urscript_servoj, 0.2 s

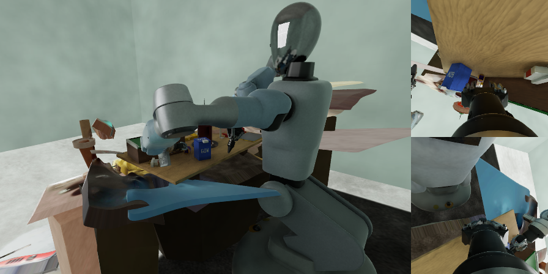R joints -120 -58 100 131 26 -13 -40, 247 85 680, 0 47 -88, 26 85 46, 0. L joints -56 -13 109 -104 93 -2 -37, 470 170 661, 38 -83 -41, 83 50 -26, 49. Camera -327 901 1052, 63 -72 -29, -75 -66 -1
servoj([-2.1018, -1.0047, 1.7475, 2.2920, 0.4593, -0.2249, -0.7059]) # right
rq_move(255) # right
servoj([-0.9794, -0.2297, 1.8996, -1.8164, 1.6279, -0.0385, -0.6444]) # left
rq_move(135) # left

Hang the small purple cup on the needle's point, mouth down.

servoj([-0.9547, -0.2697, 1.8996, -1.8155, 1.6065, -0.0108, -0.6126]) # left
rq_move(138) # left
